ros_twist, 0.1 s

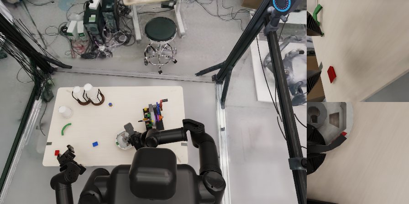R 320 146 18, 42 26 -87, 52 -86 0, 14. L 207 597 40, 44 54 -71, -77 64 1, 59. Camera 48 -5 1288, 38 0 -93, 0 -100 -1

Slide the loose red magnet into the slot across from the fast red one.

right_twist: {linear: {x: 0.000, y: 0.000, z: 0.000}, angular: {x: 0.00, y: 0.00, z: 0.00}}
right_gripper: {position: 0.000}
left_twist: {linear: {x: -0.009, y: 0.058, z: -0.008}, angular: {x: 0.06, y: -0.02, z: 0.69}}
left_gripper: {position: 0.060}
